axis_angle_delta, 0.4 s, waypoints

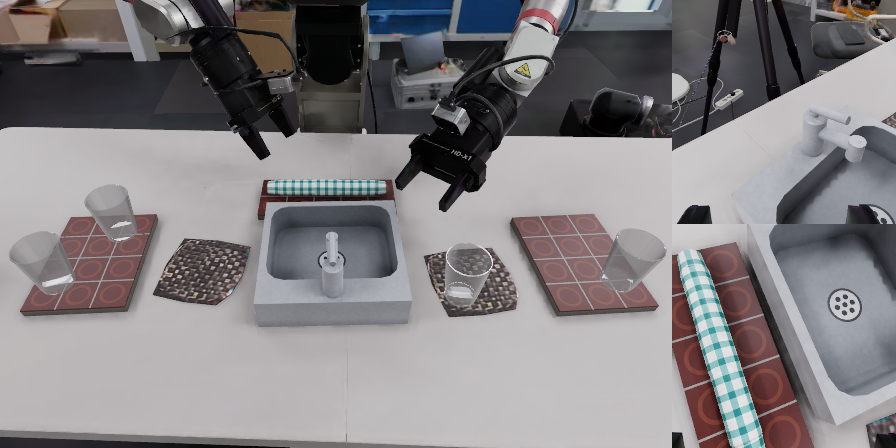R 139 -91 153, 31 51 -80, 93 -35 14, 87. L 306 152 181, 72 -61 -32, -65 -76 -2, 63. Camera 811 32 600, -72 -1 -69, -2 100 0

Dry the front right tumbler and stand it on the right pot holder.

right position: 1.1 -6.1 3.9; rotation: 0.56 -0.37 -0.74 18.0; gripper: 8.7
left position: -2.5 -5.8 4.1; rotation: 0.21 0.06 -0.98 9.5; gripper: 6.2
